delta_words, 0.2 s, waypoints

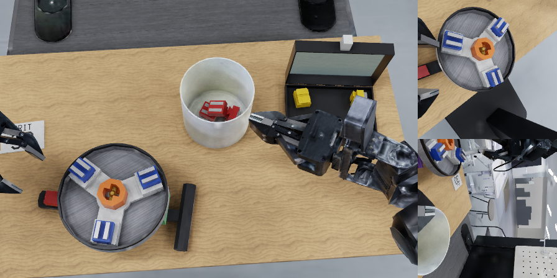R 79 698 320, -89 18 42, 44 2 90, 0. L -276 696 242, 51 83 -24, -49 5 -87, 52. Camera 895, 0 92 39, 100 0 0

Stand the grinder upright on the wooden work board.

R right 22 up 3 away 10 tipnear 2 cw 7 tipleft 2 L left 8 down 23 tipnear 1 ccw 5 tipright 2 close 1
